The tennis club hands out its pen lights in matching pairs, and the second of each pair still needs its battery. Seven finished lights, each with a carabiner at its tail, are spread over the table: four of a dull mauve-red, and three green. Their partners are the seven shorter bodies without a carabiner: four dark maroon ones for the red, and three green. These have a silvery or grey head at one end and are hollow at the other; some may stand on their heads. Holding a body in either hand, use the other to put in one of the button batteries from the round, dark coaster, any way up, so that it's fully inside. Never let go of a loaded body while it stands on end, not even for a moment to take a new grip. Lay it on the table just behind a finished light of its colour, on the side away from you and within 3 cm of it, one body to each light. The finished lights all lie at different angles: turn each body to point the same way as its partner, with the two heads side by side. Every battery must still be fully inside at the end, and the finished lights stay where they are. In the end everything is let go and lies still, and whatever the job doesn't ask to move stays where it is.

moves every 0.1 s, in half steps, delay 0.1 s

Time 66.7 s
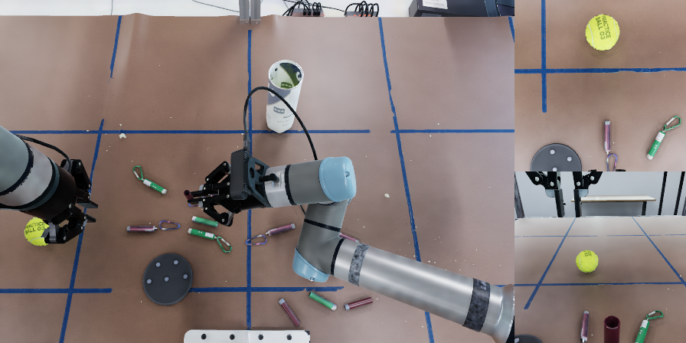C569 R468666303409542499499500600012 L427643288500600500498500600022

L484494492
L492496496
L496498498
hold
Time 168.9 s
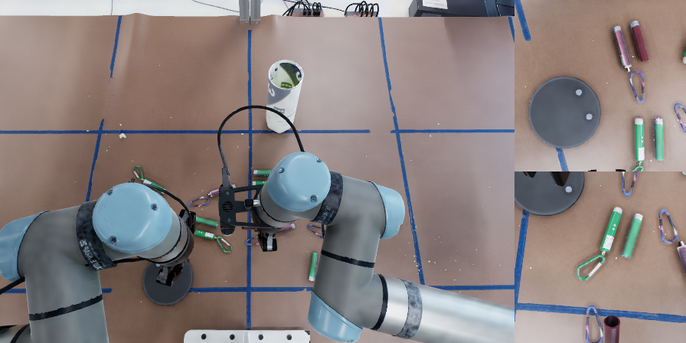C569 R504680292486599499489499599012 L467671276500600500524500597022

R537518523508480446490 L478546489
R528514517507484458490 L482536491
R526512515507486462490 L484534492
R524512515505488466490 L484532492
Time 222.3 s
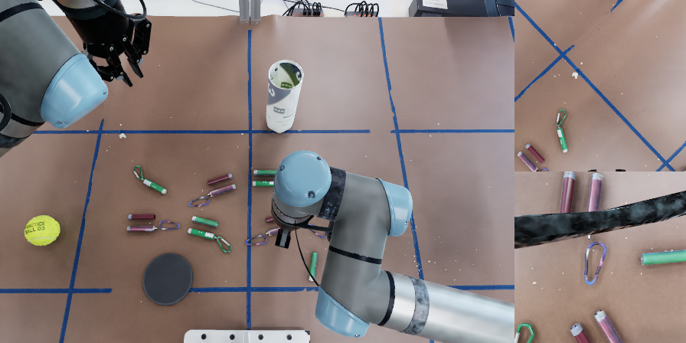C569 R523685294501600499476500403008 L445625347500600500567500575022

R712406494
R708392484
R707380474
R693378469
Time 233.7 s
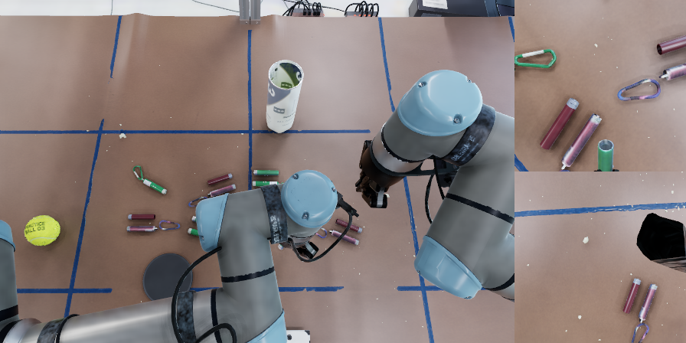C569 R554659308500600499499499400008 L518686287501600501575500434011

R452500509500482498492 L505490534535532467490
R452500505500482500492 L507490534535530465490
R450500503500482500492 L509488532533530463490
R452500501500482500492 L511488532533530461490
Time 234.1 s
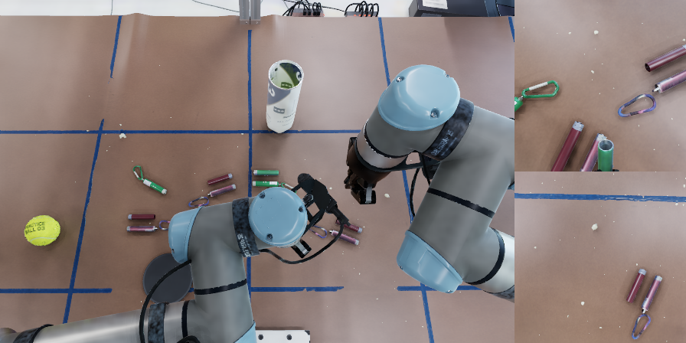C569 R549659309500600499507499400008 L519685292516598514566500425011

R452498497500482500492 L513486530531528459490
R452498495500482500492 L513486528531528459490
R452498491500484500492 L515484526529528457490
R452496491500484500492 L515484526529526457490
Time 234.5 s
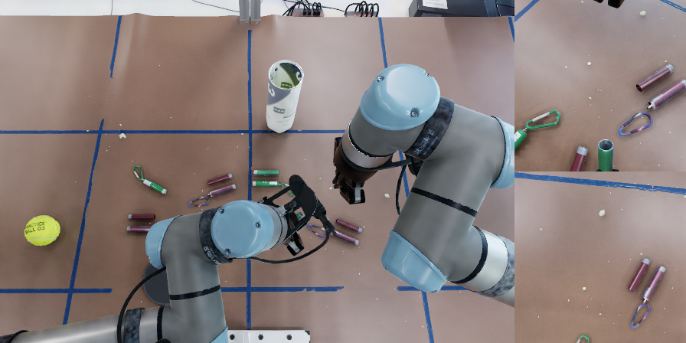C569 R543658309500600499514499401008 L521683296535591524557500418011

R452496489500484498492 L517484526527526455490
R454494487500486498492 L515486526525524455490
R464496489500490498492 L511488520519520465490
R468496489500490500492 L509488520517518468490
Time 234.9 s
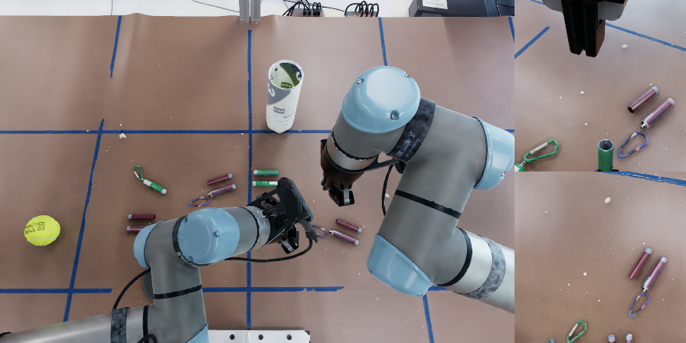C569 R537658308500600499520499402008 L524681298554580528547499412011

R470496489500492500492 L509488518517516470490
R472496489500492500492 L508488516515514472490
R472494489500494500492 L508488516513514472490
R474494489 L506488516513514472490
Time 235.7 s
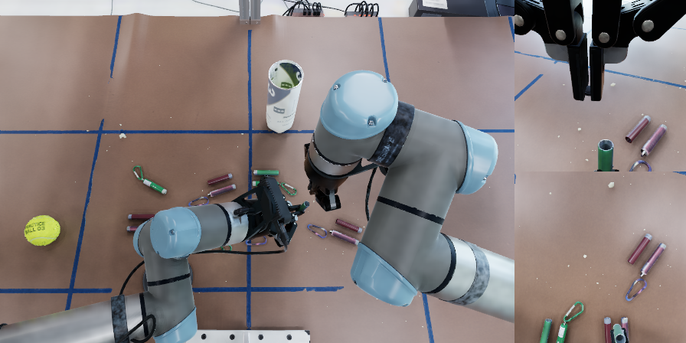C569 R531656305500600500525500403008 L526678302574561529536500407011

R484496492 L506486508507508482490
R486496492 L504488508506508484490
R488496494 L504488506506506486490
R488496494500498498492 L504490506506506486490
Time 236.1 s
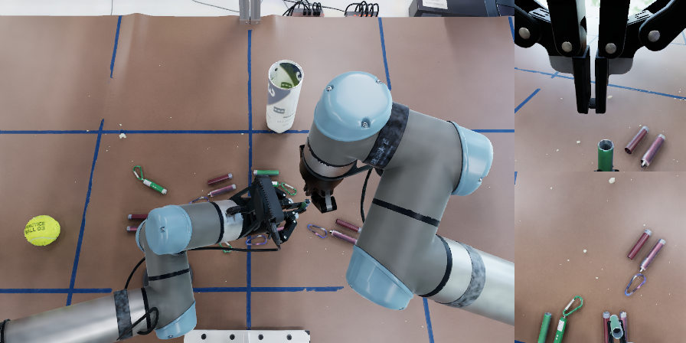C569 R529655304500600500526500403008 L527677303579555528533500406011

R490496496 L502492506504504488490
R486488494 L504484506505508482490
R480482493 L504476506507510476490
R484484492 L502478506507510480490
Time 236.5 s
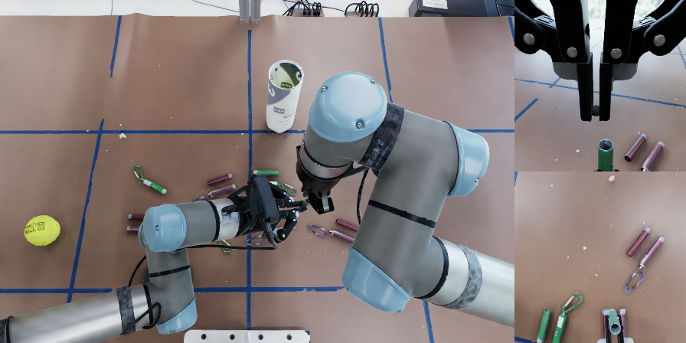C569 R528655304500600500527500404008 L528675303583550527531500405011

R486486494 L500482504506506484490
R492490496 L500490502504504490490
R496494498 L498496502
R498498498
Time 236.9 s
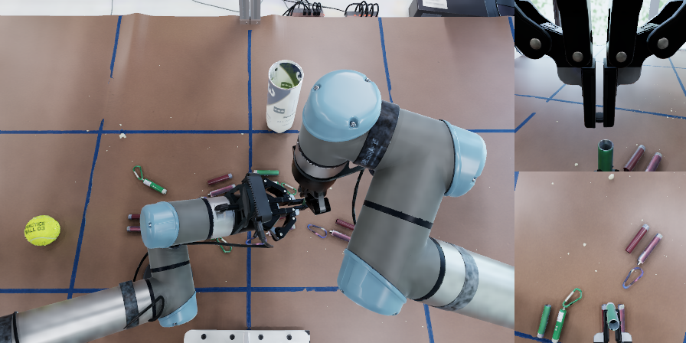C569 R526653303501600500527499404008 L528673304587542525528500404011

hold
hold
hold
hold
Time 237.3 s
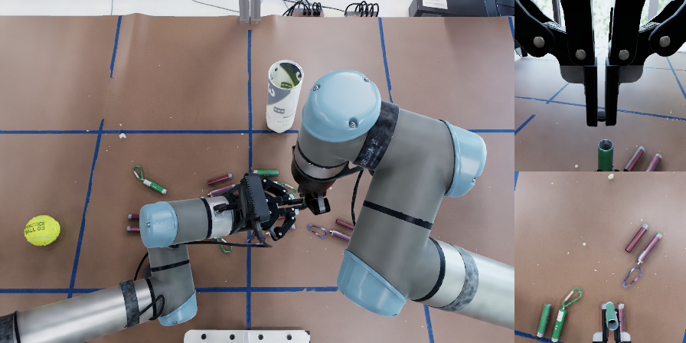C569 R526653303501600500527499404008 L528673304587542525528500404011

hold
R504504500
R510510500
R512512500
R514516500
R514518500
R512518502
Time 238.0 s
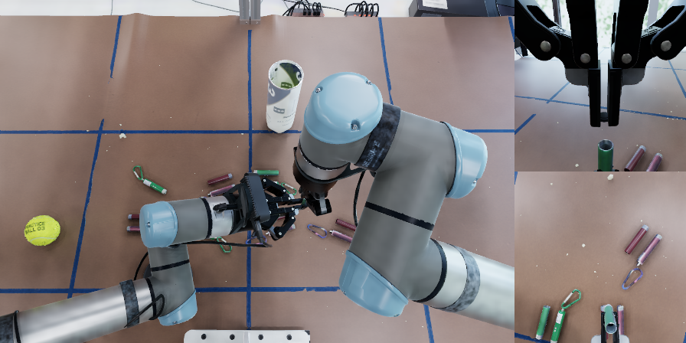C569 R527654303501600500527499404008 L528673304587542525528500404011

R512518502
R510518502
R508518502
R508518500
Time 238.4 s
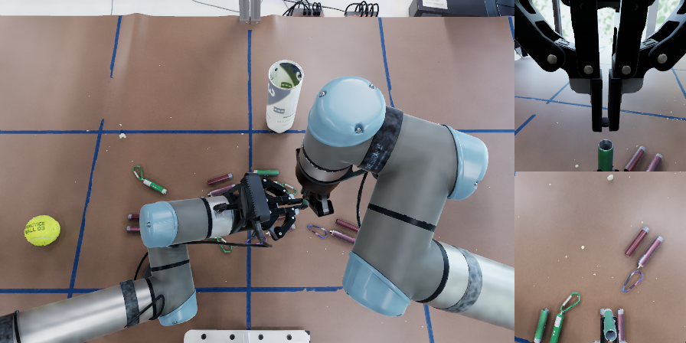C569 R528656303500600500527500404008 L528673304587542525528500404011

R506516500
R506516500
R506514500
R506514500
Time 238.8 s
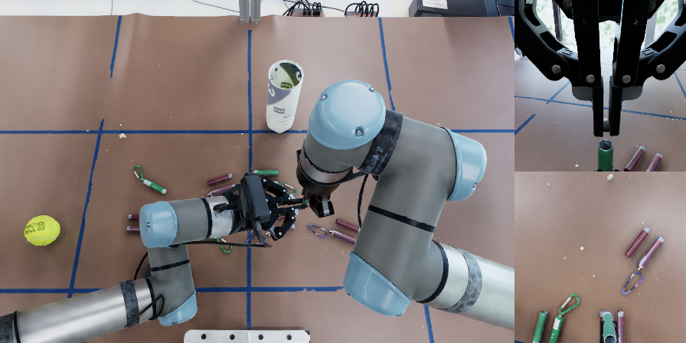C569 R528657303500600500527500404008 L528673304587542525528500404011

R504512502
R504512502
R504512502
R504512500
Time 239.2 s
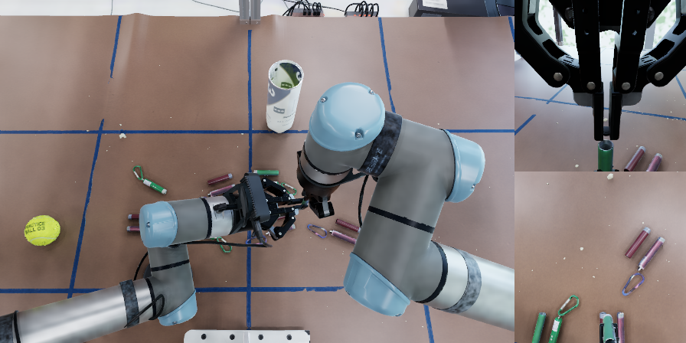C569 R529658303500600500527500404008 L528673304587542525528500404011

R504512500
R504512500
R504512500
R504512502
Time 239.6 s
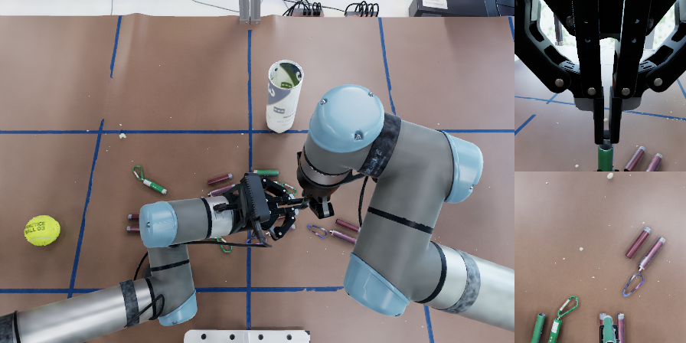C569 R529659303500600500527500404008 L528673304587542525528500404011

R504512502
R502512502
R502510500
R502508500
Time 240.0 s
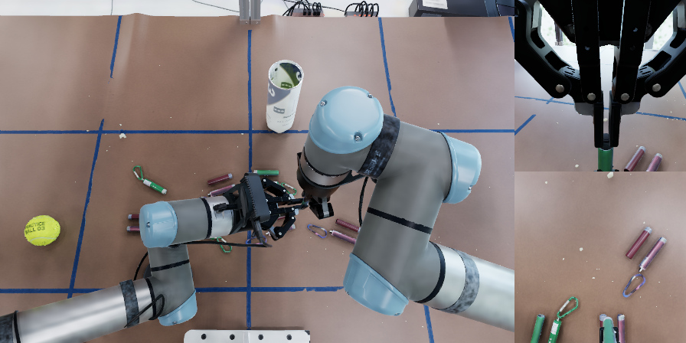C569 R529660303500600500527500404008 L528673304587542525528500404011

R502506500
R504504500
R504504502
R504504502
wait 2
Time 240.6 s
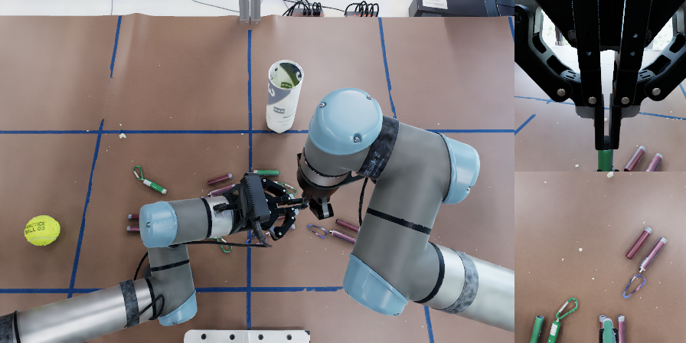C569 R529661303500600500527499404008 L528673304587542525528500404011

hold
hold
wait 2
R500498500500498500515
R500498500500498500515
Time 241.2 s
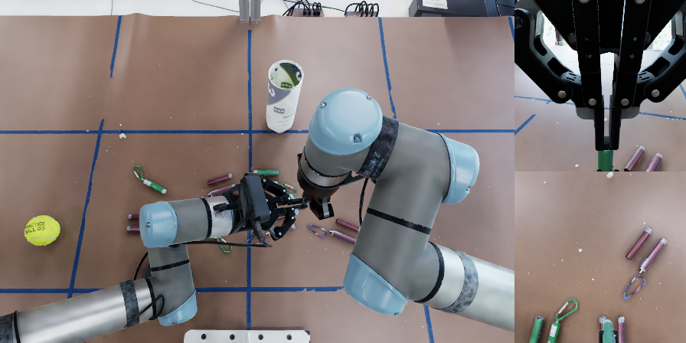C569 R529661303501600499527499404008 L528673304587542525528500404011

R498498500500498500515
R498498500500500500515
R498498500500500500512
hold
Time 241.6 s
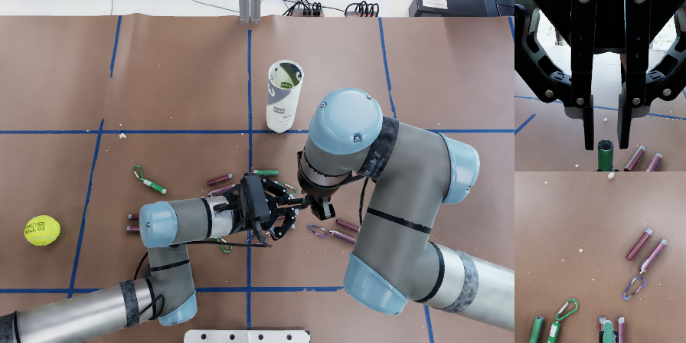C569 R529661303501600499528499404023 L528673304587542525528500404011

hold
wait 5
R502488500
R502476500
R502466500
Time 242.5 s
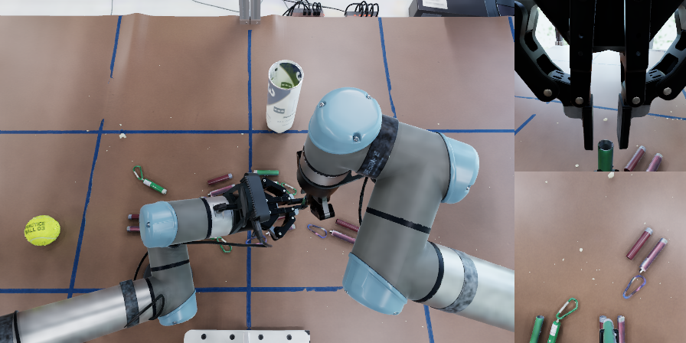C569 R529661303501600499527499404022 L528673304587542525528500404011

R500458500
R500466500
R500474500
R500484500
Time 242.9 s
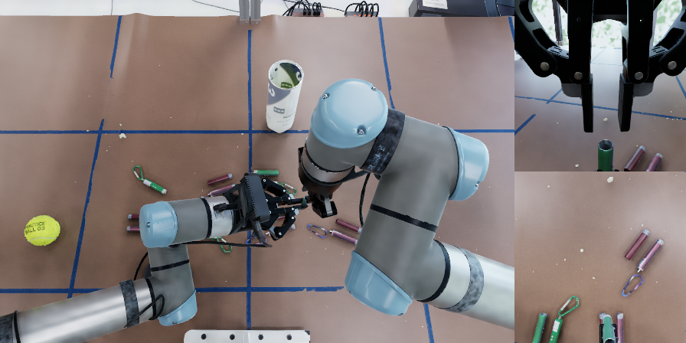C569 R529656303501600499527499404022 L528673304587542525528500404011

R500492500
R500496500
hold
hold
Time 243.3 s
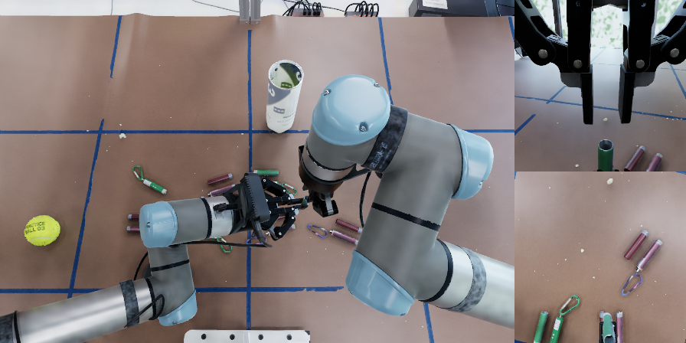C569 R529655303501600499528499404022 L528673304587542525528500404011

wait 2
L500500500464484491490
L500500500429466480490
L500500500397450471490
L500498500377440465490
L500498500365434462490
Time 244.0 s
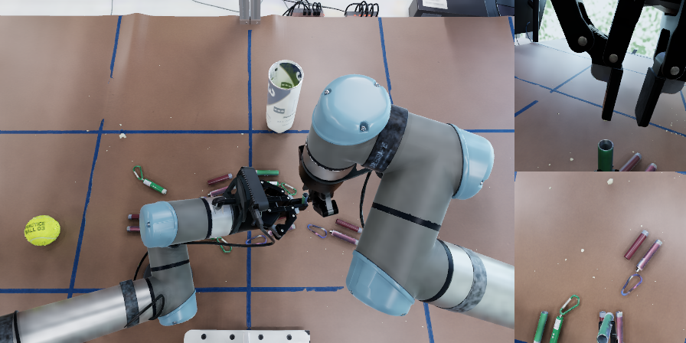C569 R529655303501600499528499404022 L528673304587542525540469414011

L500498500361432460490
L500498500393448469490
L500498502425464480490
L500498502458480489490
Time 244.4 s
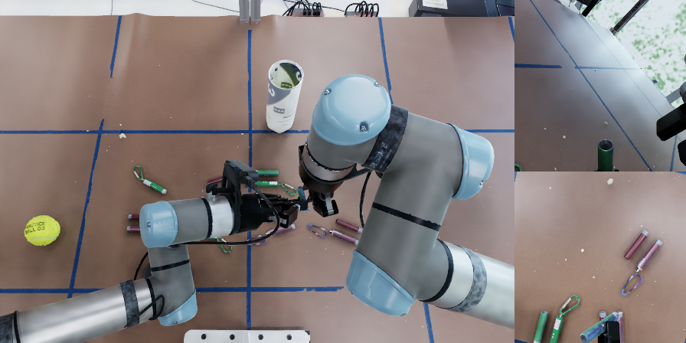C569 R529655303501600499528499404022 L528673304587542525549427453011

L500498502480490495490
L494504506488496498490
L477516519484496506490
L447534538470492517490
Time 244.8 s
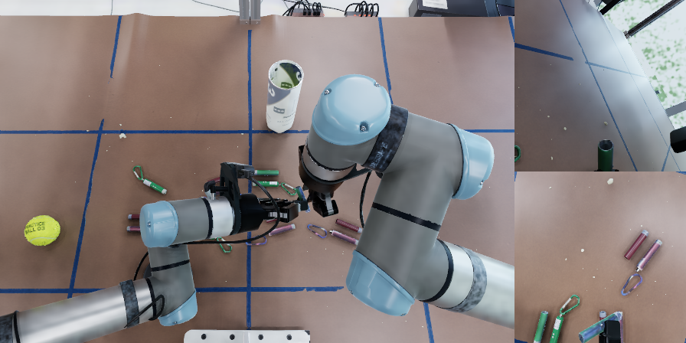C569 R529655303501600500528499404022 L528673304587543525549422462011

L406558559455486529490
L362572576435478540490
L318580587419466550490
L276578590404452557490
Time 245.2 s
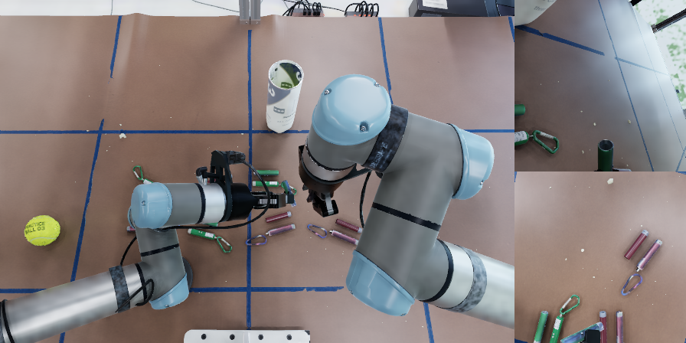C569 R529655303501600500528499404022 L519679309581555520559422479011

L316556571423458546490
L292544566415446546490
L273526556411434549490
L249510549401420551490
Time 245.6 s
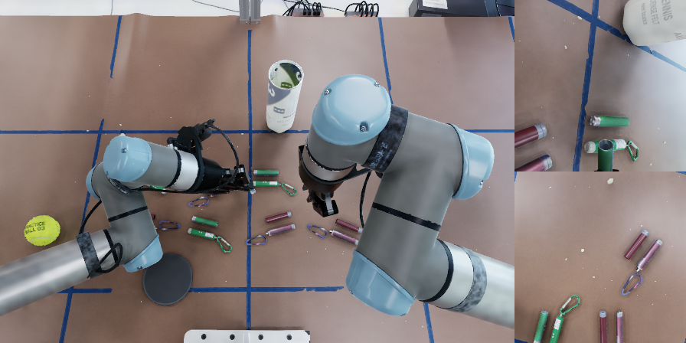C569 R529655303501600500528499404022 L495687319564577510574436518011

L299502536421434540490
L299484524421428540490
L310470513425426536490
L318460507425424536490
